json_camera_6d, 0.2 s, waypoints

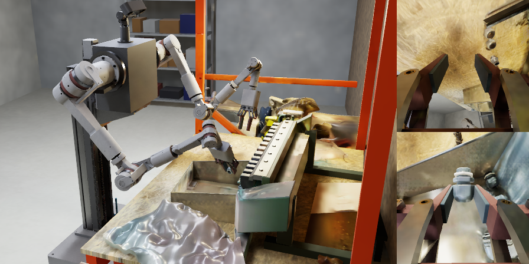R 132 155 1801, 30 56 77, 84 23 -50, 31. L 229 -22 2172, -20 98 2, 72 16 -67, 41. Camera 869, 0 -94 -34
{"right": {"position": [0.132, 0.155, 1.801], "rotation": [0.458, -0.795, 0.398, 0.836, 0.233, -0.496], "gripper": 0.031}, "left": {"position": [0.229, -0.022, 2.172], "rotation": [0.663, 0.124, 0.738, 0.720, 0.161, -0.675], "gripper": 0.041}}

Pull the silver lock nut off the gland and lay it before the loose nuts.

{"right": {"position": [0.134, 0.141, 1.799], "rotation": [0.406, -0.836, 0.368, 0.861, 0.216, -0.461], "gripper": 0.023}, "left": {"position": [0.226, -0.023, 2.166], "rotation": [0.603, 0.127, 0.788, 0.773, 0.150, -0.616], "gripper": 0.040}}
